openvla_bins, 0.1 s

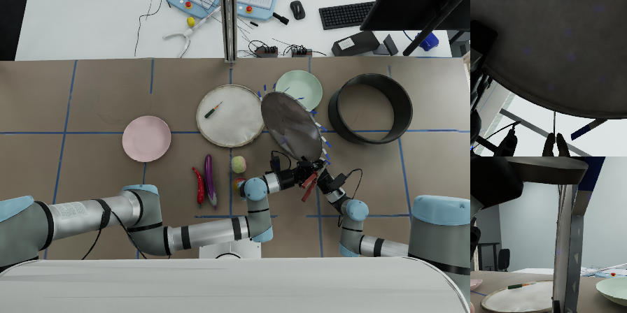R 303 6 1302, -62 -78 10, 77 -58 26, 11. L 330 49 1171, 96 -28 3, -17 -66 -73, 35. Camera 1363, -1 -25 -97

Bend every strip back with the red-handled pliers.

128 128 128 128 128 128 1 129 128 128 131 126 129 1
